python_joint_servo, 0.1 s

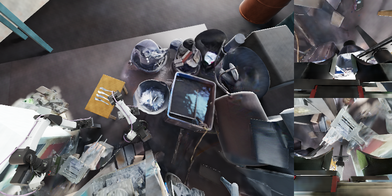R joints -10 86 111 -87 -4 -9, 276 -273 589, 48 -1 -88, -1 -100 0, 87. L joints 24 69 46 -63 8 73, 161 314 355, 12 -9 -99, -75 -66 -3, 50. Camera 221 358 1477, -26 7 -96, 24 97 1
right.servo_j([-0.178, 1.492, 1.940, -1.526, -0.078, -0.154])
right.gripper.move(0.087)
left.servo_j([0.422, 1.203, 0.795, -1.092, 0.133, 1.268])
left.gripper.move(0.050)

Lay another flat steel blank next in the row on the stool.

left.servo_j([0.652, 1.197, 0.821, -1.181, 0.160, 1.438])
